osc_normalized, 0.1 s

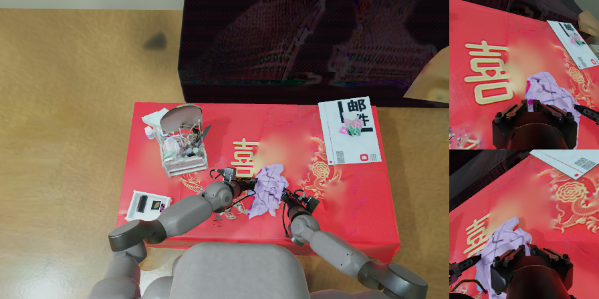R 477 -255 52, 69 10 -71, -31 -85 -42, 9. L 518 -132 50, 46 -53 -71, -31 -85 43, 10. Camera 63 -20 1426, 39 2 -92, 3 -100 -1

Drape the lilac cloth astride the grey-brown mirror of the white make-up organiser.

[0.000, 0.000, 0.000, 0.000, 0.000, 0.000, 1.00, -0.001, -0.001, 0.003, 0.000, 0.000, 0.000, 1.00]
